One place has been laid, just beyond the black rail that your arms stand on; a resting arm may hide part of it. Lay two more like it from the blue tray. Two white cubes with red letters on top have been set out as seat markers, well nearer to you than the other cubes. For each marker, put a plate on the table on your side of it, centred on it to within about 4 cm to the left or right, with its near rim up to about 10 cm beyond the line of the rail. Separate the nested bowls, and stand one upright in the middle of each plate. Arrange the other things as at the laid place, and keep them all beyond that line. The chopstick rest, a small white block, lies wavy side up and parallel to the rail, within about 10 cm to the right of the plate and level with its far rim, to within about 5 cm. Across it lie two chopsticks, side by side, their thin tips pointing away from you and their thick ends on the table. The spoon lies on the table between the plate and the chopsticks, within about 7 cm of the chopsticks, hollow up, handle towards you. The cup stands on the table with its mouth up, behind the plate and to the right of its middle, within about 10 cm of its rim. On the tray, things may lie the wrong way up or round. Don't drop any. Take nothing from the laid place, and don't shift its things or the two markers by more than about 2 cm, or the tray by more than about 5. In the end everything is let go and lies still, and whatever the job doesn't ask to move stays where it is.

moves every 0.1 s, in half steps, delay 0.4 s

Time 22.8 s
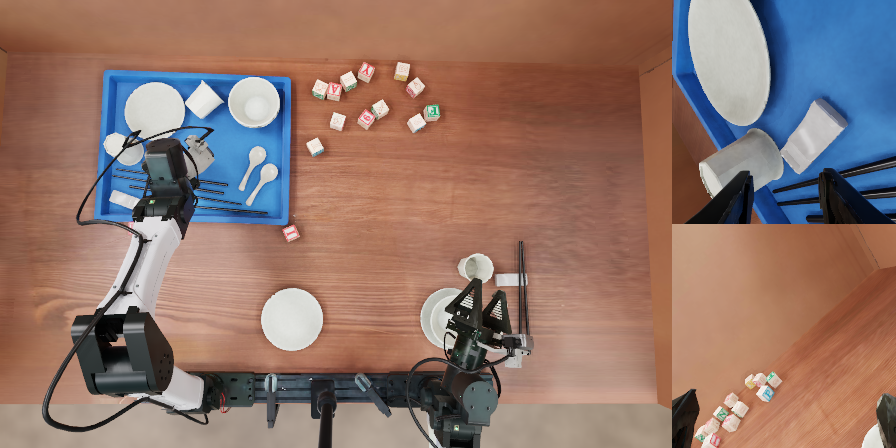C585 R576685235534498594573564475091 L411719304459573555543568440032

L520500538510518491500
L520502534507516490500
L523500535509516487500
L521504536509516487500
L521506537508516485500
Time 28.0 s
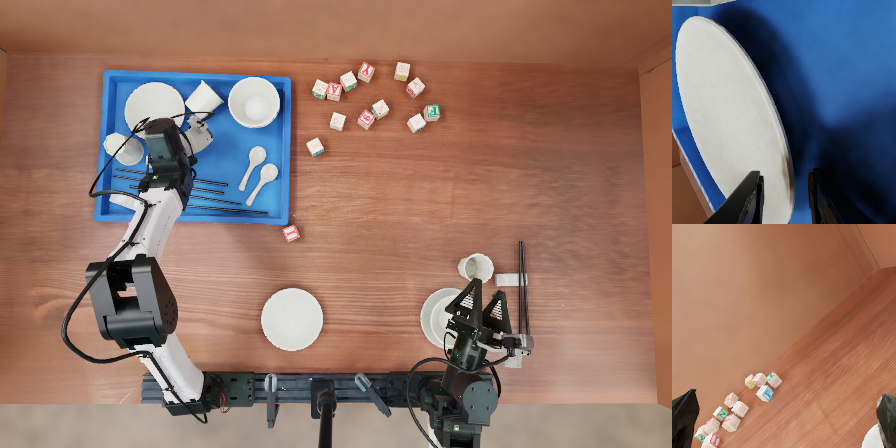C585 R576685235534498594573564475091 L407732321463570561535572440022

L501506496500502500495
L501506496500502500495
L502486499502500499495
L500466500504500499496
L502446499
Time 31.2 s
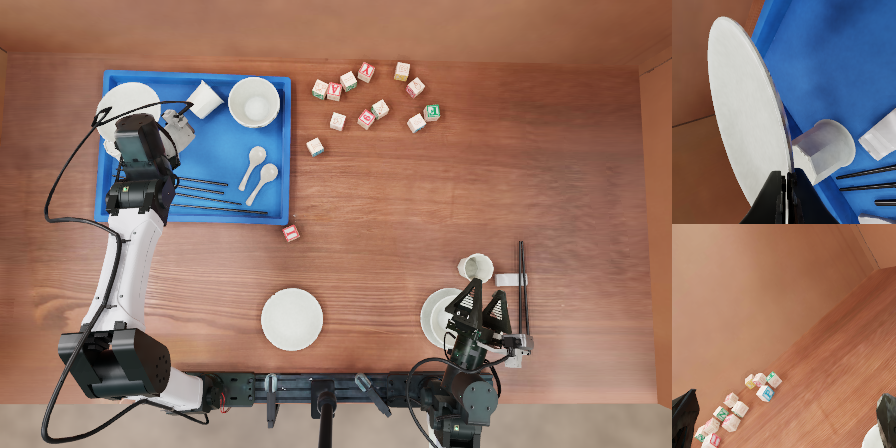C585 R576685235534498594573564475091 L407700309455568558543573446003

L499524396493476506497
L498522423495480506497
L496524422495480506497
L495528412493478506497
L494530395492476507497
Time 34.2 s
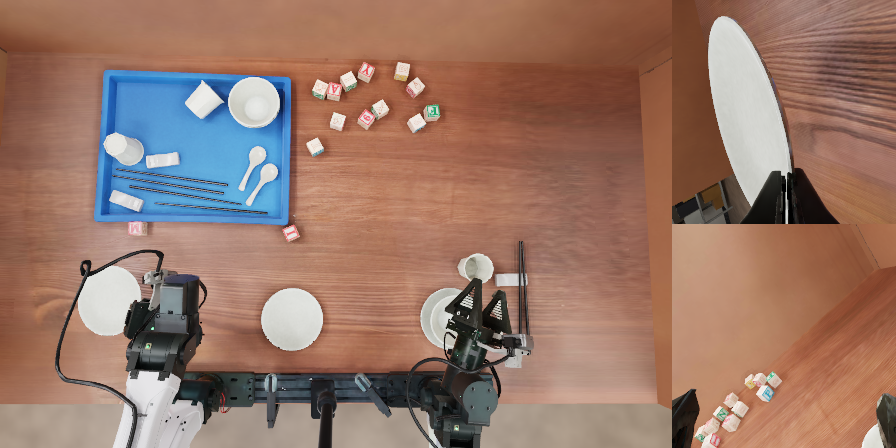C585 R576685235534498594573564475091 L404706223428567516566574486003

L487562450486484517497
L486562458488484516497
L486568452484486517497
L486546452484490515497
L491536455484494517498
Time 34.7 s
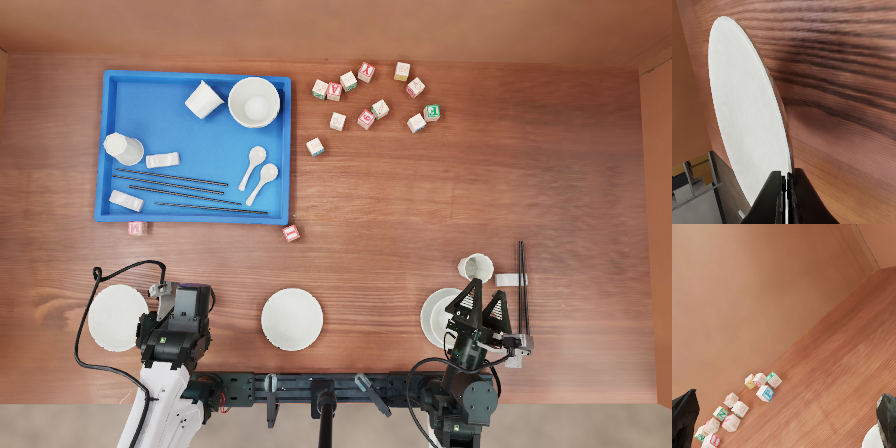C585 R576685235534498594573564475091 L404717215426567507566575493003

L494534460486496517498
L496538459484498515498
L494530458486498515498
L492520465487498514497
L495518470489498512498
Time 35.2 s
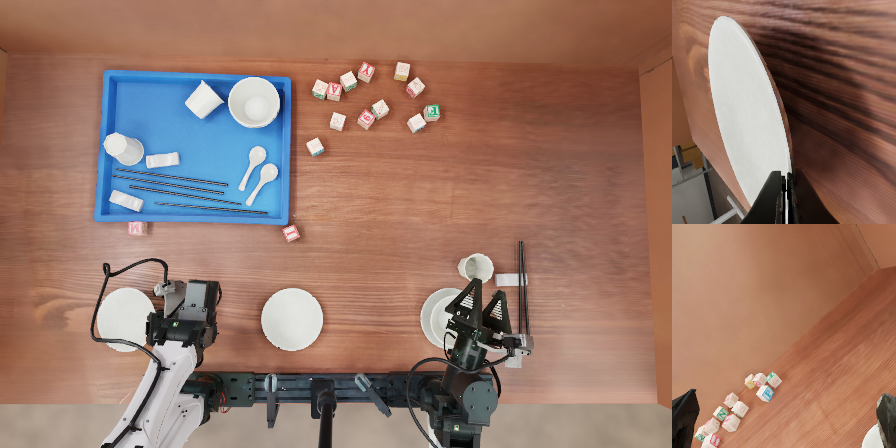C585 R576685235534498594573564475091 L404726214425566501566575499003

L498516473490498509498
L500516479492500509497
L502516485493498506497
L499516484493500504497
L499514484491500505497
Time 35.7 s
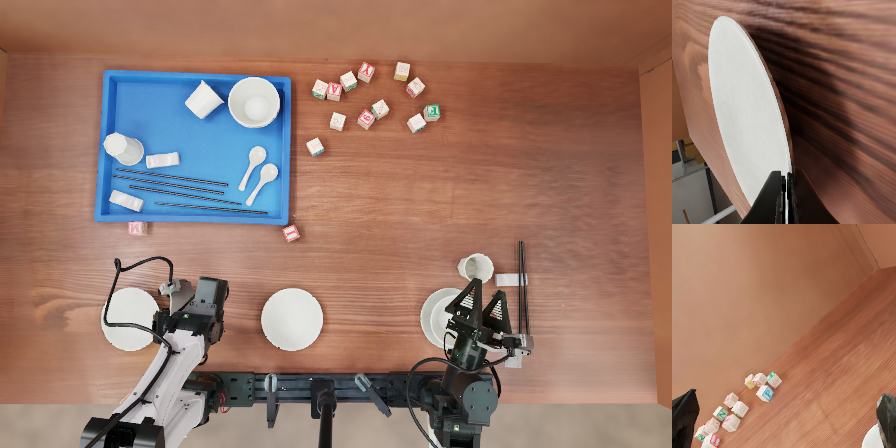C585 R576685235534498594573564475091 L405729214423563501563577502003

L499514482490502503497
L500514479488502503497
L500514479488502503497
L500514479488502503497
L498512480490500503497
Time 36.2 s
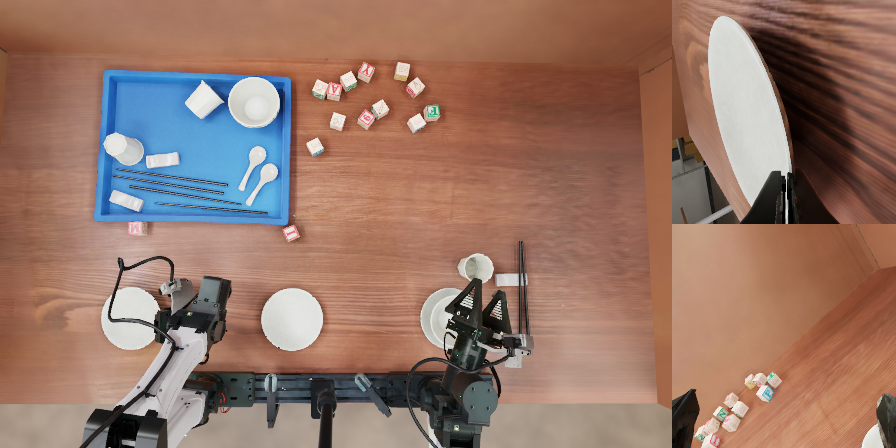C585 R576685235534498594573564475091 L405729214422562501562578504003

L498510480492500500497
L499510482494498500497
L499510482494498500497
L499508484494498500497
L500506487
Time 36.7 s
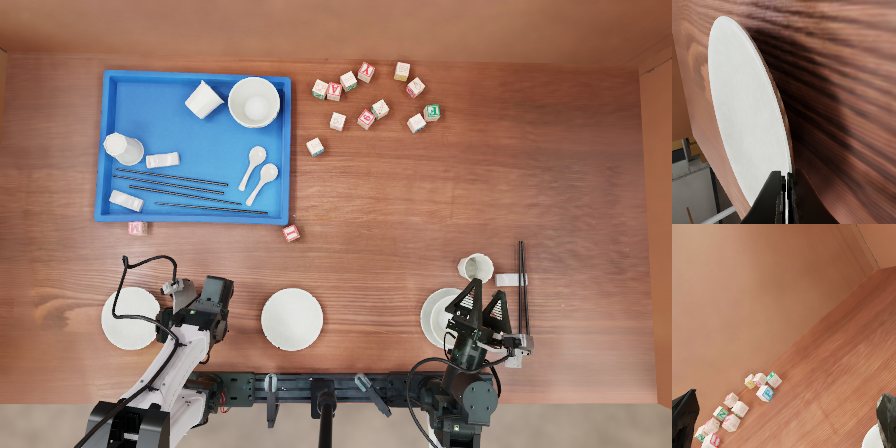C585 R576685235534498594573564475091 L405730214421561501561579502003

L502506491
L501504496
L501504496
L501504498
L501504498
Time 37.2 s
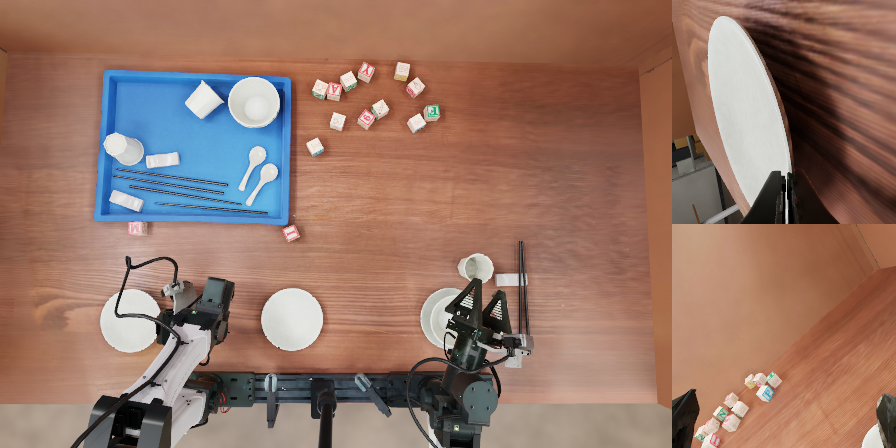C585 R576685235534498594573564475091 L405730213420560500560580501003

L501504498
L501502498
L501502498
L502502499
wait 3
L502502499499500498530
L502502499499500496530
L497494505501502504517
L498494507
L498494507
L496494507
L506488519507502502500
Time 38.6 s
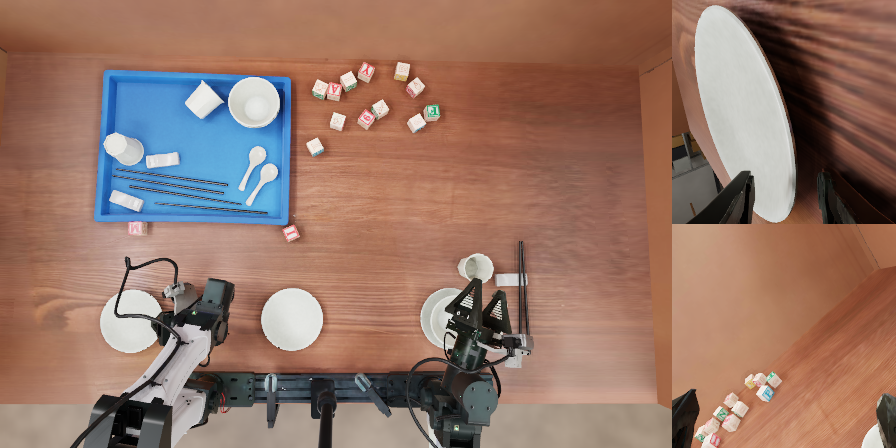C585 R576685235534498594573564475091 L406731212421562498562579500031

L518480532509502502500
L529460535516500497500
L535440542523500493500
L521404556533500490500
L507376573539502484500
L492374600536506481500
L482382616525510480500
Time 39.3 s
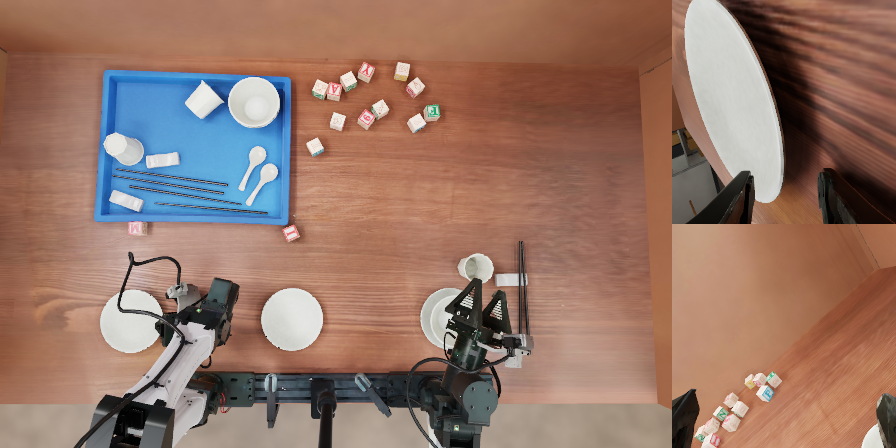C585 R576685235534498594573564475091 L409730210424565495565576498031

L477410615514514485500
L477432607511516488500
L479448598508516491500
L480456575506512498500
L479460579510510497500
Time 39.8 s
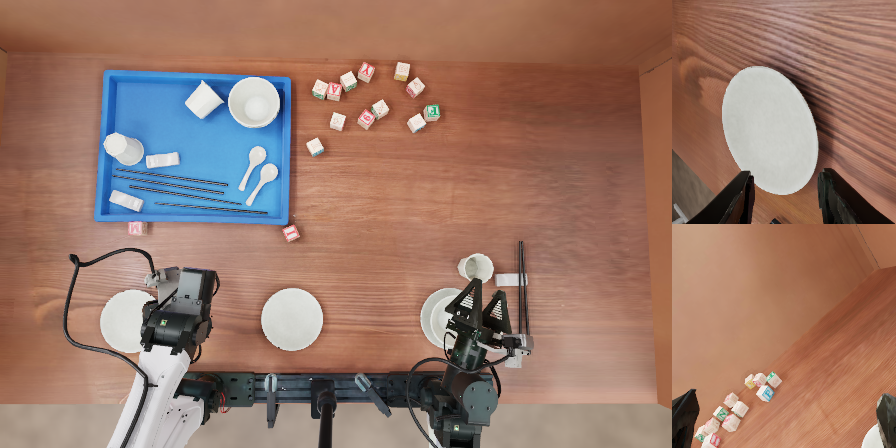C585 R576685235534498594573564475091 L411712224438578507578561516031

L476462588512508497500
L472460602515508495500
L475464578512506499500
L477466578512506499500
L475466586513506496500
